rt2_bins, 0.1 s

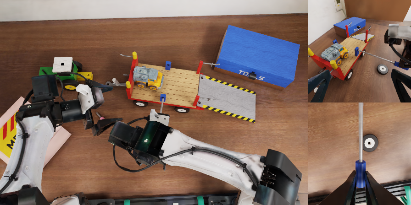R 173 19 133, 19 -5 -98, -21 -98 1, 15. L 286 132 215, 26 -90 -34, -96 -28 0, 98. Camera 23 28 898, 36 -2 -93, -4 -100 0

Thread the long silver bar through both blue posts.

0 129 128 128 128 128 128 255 128 128 128 128 128 128 3
